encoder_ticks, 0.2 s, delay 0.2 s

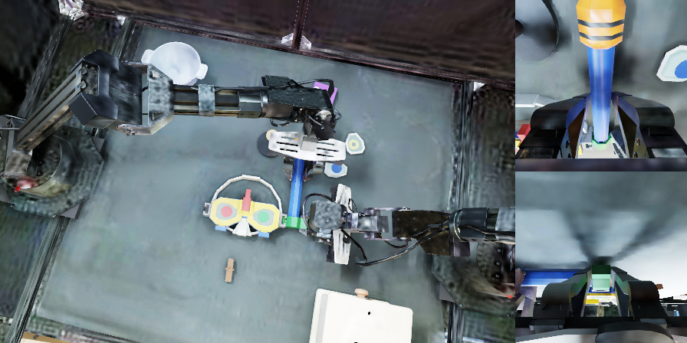R joints -4 7 57 -16 -22 8, -1 -97 19, -6 72 -70, -100 -9 -1, 21. L joints 19 49 -35 -16 80 -74, 100 -63 22, -28 -1 -96, 7 -100 -1, 21. Camera -101 -10 727, 26 5 -96, 21 -98 1
2003,2125,2702,1870,1800,2142,21,2260,2608,1653,1863,2956,1203,21

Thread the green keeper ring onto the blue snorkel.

2005,2123,2697,1878,1807,2141,0,2266,2606,1653,1867,2952,1210,0
